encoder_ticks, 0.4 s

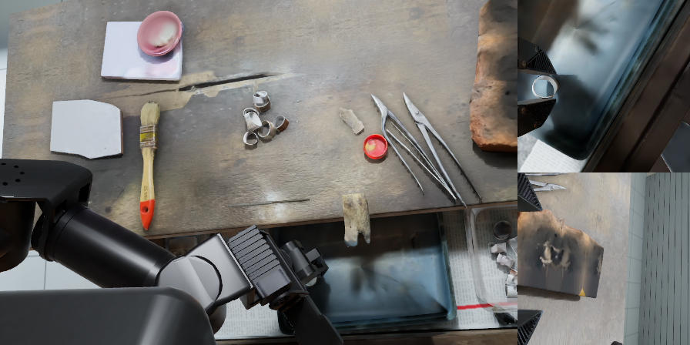R joints 22 -9 -30 -152 8 69 53, 365 -339 145, 76 22 -61, 25 -97 -3, 103. L joints -57 26 -119 -125 -36 60 -68, 180 23 -85, 1 0 -100, -61 79 -1, 29. Camera 142 -202 869, 20 31 -93, 6 -95 -30
2303,1949,1703,319,2144,2832,2653,103,1396,2343,689,627,1634,2734,1280,29

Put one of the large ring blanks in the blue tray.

2303,1949,1703,319,2144,2832,2653,103,1405,2342,691,637,1638,2726,1287,17
